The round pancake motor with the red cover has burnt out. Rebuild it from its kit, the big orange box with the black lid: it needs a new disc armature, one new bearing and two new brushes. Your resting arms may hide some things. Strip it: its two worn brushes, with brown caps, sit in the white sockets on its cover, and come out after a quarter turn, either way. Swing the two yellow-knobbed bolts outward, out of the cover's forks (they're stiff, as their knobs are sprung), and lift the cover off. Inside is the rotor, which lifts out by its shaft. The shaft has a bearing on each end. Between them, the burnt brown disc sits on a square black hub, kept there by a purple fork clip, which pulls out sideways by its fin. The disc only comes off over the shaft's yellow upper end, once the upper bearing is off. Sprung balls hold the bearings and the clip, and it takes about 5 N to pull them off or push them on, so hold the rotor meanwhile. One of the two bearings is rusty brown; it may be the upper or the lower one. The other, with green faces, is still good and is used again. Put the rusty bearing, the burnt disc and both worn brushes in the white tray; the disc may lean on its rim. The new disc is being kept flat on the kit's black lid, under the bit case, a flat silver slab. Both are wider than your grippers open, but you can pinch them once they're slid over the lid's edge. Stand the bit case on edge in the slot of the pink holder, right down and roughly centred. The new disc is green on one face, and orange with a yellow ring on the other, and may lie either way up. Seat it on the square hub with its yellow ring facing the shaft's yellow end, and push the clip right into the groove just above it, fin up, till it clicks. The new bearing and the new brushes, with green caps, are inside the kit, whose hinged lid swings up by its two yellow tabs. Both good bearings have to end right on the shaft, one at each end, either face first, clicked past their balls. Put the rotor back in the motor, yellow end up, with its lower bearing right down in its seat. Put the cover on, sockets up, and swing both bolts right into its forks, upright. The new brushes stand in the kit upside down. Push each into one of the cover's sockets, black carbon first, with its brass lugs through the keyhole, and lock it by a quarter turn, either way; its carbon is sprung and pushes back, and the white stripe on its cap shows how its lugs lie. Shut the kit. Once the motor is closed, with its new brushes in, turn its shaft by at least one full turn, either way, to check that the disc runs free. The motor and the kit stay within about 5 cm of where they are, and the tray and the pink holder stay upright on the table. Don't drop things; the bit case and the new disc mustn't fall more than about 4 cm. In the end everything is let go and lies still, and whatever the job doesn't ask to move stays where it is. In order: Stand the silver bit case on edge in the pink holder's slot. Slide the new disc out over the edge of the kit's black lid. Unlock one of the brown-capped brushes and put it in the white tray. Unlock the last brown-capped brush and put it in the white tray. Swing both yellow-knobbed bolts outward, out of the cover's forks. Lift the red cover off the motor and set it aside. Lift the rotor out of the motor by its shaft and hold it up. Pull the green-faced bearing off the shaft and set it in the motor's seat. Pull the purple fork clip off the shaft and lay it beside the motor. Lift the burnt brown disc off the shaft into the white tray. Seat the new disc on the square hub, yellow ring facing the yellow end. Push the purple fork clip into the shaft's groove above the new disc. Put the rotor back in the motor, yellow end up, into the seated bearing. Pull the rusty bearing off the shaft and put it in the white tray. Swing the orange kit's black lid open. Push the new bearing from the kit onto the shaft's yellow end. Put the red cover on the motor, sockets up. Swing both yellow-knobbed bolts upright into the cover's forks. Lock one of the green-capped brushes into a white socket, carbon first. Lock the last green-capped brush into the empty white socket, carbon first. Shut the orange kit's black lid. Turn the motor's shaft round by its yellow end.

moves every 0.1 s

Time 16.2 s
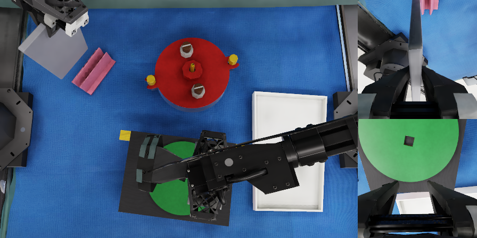C579 R514661254500600500515500599040 L440634319473594478582510443013

L510500510495497490490
L510500511496497491490
L507502510499498493490
L506503507501500495490
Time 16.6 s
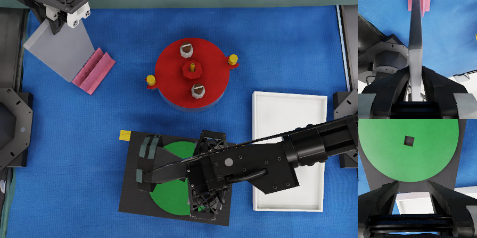C579 R514661254500600500515500599040 L441635321480594473584502447013

L505505505502501496490
L503507504502502497490
L502507504502502497490
L501503503502502498490
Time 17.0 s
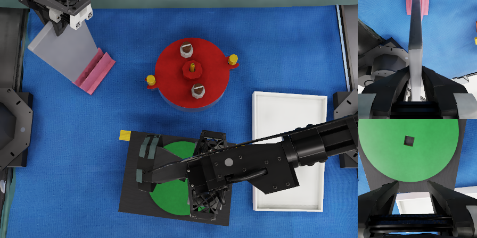C579 R514661254500600500515500599040 L442637321481594473584502446013

L502501504
L502500503501501498490
L502499503501501498490
L502499504501501498490
L502499503501502498490
L502499503
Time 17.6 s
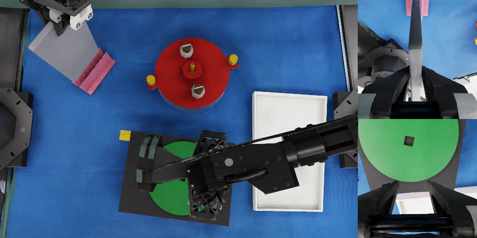C579 R514661254500600500515500599040 L442637321482595473584501445013

L501499502
L501499502
L500499502
hold
